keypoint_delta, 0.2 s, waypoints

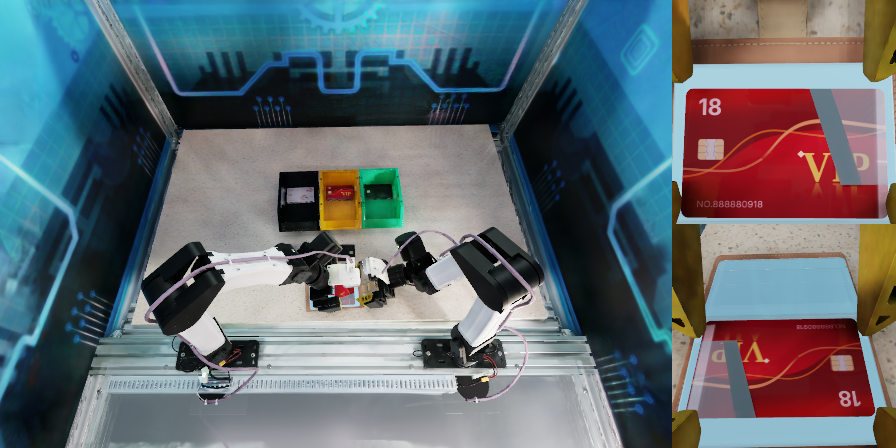R 51 924 341, -89 45 -8, -8 2 100, 71. L -10 920 334, 45 89 3, 6 0 -100, 84. Camera 942, -1 86 50, 100 1 0

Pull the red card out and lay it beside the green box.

R501501500501502495502505504 L489499496498501505498502495
